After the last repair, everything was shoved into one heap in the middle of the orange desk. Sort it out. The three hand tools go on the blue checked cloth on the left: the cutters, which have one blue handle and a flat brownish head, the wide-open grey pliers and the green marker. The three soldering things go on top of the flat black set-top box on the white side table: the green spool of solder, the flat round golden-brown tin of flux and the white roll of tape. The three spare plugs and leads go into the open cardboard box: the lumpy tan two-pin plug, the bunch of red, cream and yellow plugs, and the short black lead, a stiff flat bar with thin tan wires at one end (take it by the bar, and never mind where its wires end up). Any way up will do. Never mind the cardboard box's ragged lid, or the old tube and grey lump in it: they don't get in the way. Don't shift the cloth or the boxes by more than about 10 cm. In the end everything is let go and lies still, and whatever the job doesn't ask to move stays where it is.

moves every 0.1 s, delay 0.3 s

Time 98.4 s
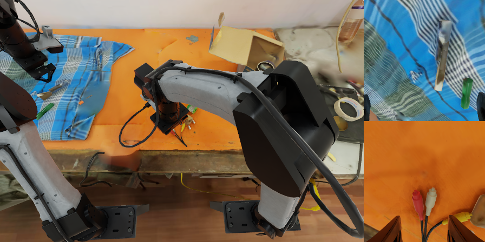C566 R493636304501600499574500568043 L380614347468594507574530440098

R500511502
R500511502
R500511502500501500500
R500510501
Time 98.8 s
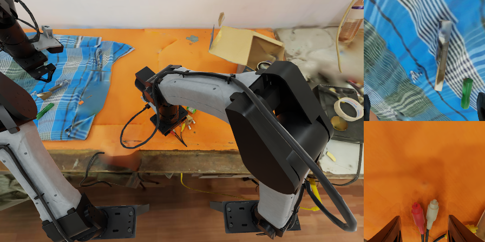C566 R492640305500600500574500567043 L380614347468594507574530440098

R500508501
R500506501
R501504501
R501504500
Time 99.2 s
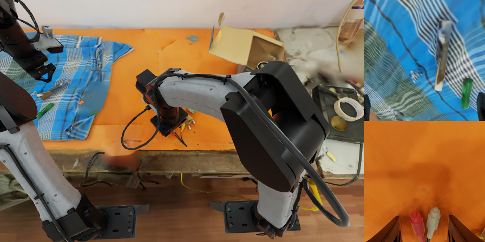C566 R492642305500600500574500567043 L380614347468594507574530440098

R501503500
R501503500
R501503500
R501503500
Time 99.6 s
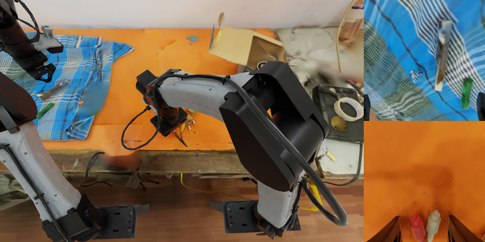C566 R492642305499600500575500567043 L380614347468594507574530440098

R501503500
R501503500
R501503500
R501503500499500499460
R501503500499500499460
R501503499499500499478
R501503499499500499478
R501503499499500499478
R499498498
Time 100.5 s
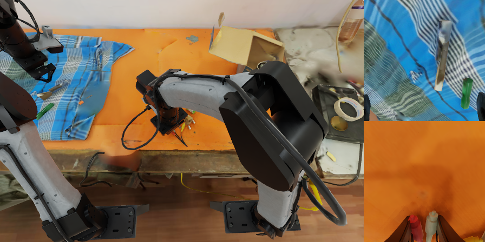C566 R492643306500600501575500567023 L380614347468594507574530440098

R497492496
R497485496
R496478495
R496464497
R496453500
R497443501
R498436500502500503490
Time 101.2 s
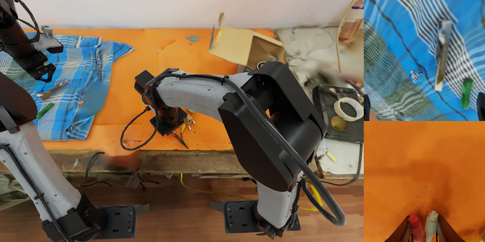C566 R492641304502600499575499566023 L380614347468594507574530440098

R499446498502500503490
R500458497502500503490
R501472497
R501478497
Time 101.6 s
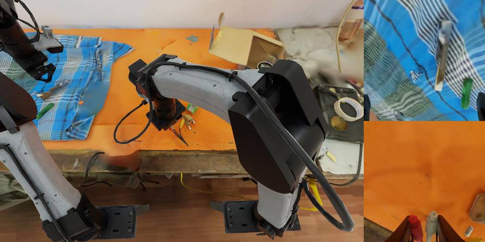C566 R491630305502600498575499566023 L380614347468594507574530440098

R499479500503500503490
R497479501503500504490
R497480502503500504490
R496484502503500503490
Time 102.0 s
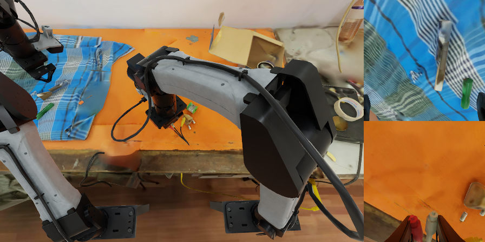C566 R492628304504600497575499566023 L380614347468594507574530440098

R497491501
hold
R501503499
R501503500
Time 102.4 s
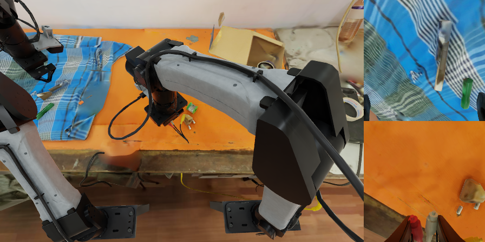C566 R491622305500600500575500566023 L380614347468594507574530440098

R501503500
R500503500
R501503500
R500503500
R500503500
R500503500
R500503500
R500502500
R500502499
R500502500
R500502500
R500502500
R500502500
R508495505500503500490
R517488510501507500490
R526480516503511500490
R533472520504514501490
R535464521505515501490
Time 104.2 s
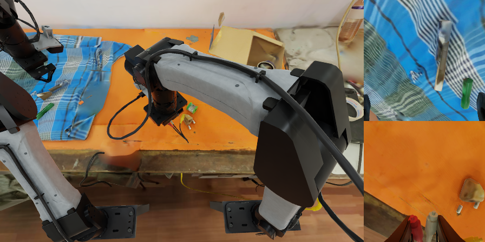C566 R491622305500600500575500566023 L380614347468594507574530440098

R534459521506515502490
R533459522507515501490
R534460522507515501490
R536462522507515500490
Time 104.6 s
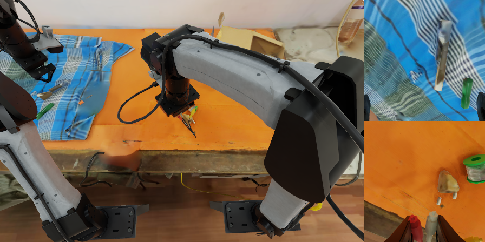C566 R501617311500600501585499553023 L380614347468594507574530440098

R537463522506515500490
R538464522507515500490
R539466522507515501490
R540468521507515500490
